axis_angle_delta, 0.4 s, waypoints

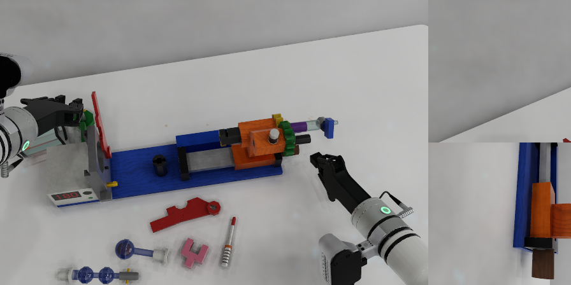R 427 -170 44, 87 25 -42, 40 12 91, 0. L 530 220 153, 66 -26 -71, -36 -93 1, 21. Camera 110 55 785, 45 -7 -89, -15 -99 0

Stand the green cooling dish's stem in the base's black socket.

right position: 0.1 -0.2 0.1; rotation: 0.39 -0.54 -0.75 0.2
left position: 0.5 1.5 -2.2; rotation: 0.15 -0.06 0.99 2.0; gripper: 2.2
